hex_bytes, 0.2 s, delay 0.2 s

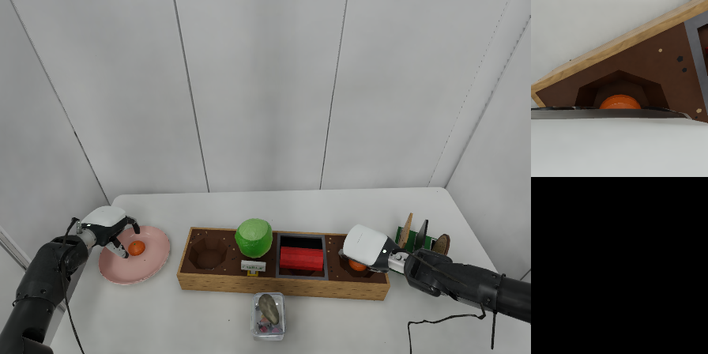R 242 759 484, 3 100 6, -88 0 48, 47, tips -61 118 175, -55 188 167, -41 122 106, -58 127 97, -85 124 93. L -390 755 550, 17 98 6, 16 -9 98, 65, tips -4 110 189, -5 195 181, 5 124 115, 24 129 113, 45 130 116. Camera 834, -1 68 74, 100 1 0

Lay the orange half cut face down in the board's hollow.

80C7F980B800800800FFF80080080080080080080080080080080080080080080085D83184B84A8B88263E7800800800800800800800800800800800800800800800
